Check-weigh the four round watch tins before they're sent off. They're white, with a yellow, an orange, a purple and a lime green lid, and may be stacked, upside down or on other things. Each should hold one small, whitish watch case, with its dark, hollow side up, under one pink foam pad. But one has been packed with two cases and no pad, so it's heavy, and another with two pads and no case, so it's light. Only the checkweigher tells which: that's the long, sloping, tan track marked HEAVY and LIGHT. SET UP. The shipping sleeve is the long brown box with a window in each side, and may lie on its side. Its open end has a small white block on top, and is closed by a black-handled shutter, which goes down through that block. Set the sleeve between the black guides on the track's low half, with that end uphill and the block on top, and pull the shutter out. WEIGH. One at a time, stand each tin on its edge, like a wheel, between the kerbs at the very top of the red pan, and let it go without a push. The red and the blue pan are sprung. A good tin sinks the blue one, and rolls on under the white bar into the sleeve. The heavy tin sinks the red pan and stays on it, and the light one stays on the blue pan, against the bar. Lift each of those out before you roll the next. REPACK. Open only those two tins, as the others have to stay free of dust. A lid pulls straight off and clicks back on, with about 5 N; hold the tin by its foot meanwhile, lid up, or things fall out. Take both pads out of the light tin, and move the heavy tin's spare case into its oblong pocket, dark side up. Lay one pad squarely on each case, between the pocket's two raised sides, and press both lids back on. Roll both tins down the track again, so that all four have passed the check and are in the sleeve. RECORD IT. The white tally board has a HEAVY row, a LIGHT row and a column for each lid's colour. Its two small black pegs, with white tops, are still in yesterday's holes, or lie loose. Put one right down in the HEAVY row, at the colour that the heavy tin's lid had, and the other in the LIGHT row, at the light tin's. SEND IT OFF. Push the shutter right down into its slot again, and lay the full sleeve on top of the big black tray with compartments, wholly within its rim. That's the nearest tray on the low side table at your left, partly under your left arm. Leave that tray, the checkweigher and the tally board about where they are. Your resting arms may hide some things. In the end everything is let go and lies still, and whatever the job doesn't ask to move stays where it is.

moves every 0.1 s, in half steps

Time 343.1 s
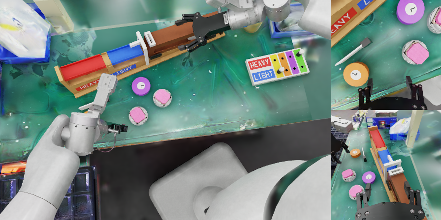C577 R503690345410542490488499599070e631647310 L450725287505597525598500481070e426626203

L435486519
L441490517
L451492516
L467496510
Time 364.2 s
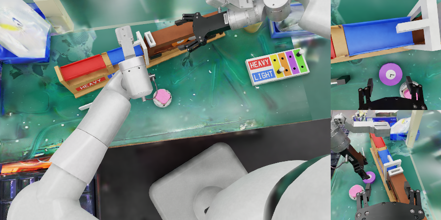C577 R503690345410542490489499599070e631647310 L472723321491596528595499531070e440647234

L506514502493496500500
L504514501494496501500
L504512501496496499500
L501510498
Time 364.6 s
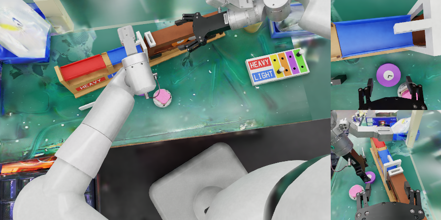C577 R503690345410542490489499599070e631647310 L473725321491596525594500533070e442648236

L498504499
hold
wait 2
L500516500
L500528500
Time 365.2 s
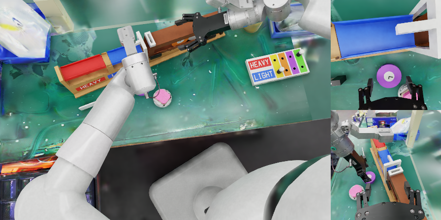C577 R503690345410542490489499599070e631647310 L473727321491597525594500534070e443648237

L501536498
L500532500
L500526500
L500520500
